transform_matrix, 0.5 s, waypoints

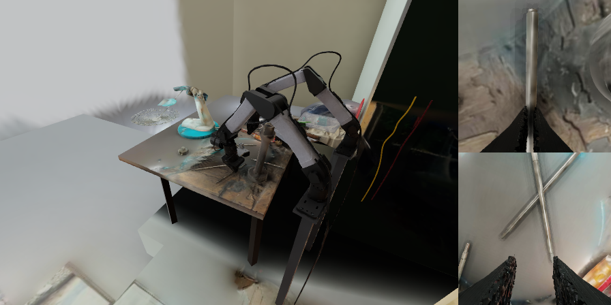R 491 -58 116, 19 14 -97, 57 -82 -1, 35. L 404 181 15, -4 -25 -97, -100 8 1, 7. Camera -78 815 645, 53 -64 -55, -77 -64 0
right matrix: 0.802 0.565 0.194 0.491 0.548 -0.825 0.140 -0.058 0.239 -0.006 -0.971 0.116; gripper: 0.035
left matrix: -0.076 -0.996 -0.035 0.404 -0.964 0.083 -0.252 0.181 0.254 0.015 -0.967 0.015; gripper: 0.007

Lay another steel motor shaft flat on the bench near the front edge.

right matrix: 0.673 0.715 0.189 0.535 0.678 -0.699 0.228 -0.056 0.295 -0.025 -0.955 0.080; gripper: 0.036
left matrix: -0.079 -0.997 -0.024 0.408 -0.964 0.083 -0.252 0.181 0.254 0.003 -0.967 0.020; gripper: 0.000
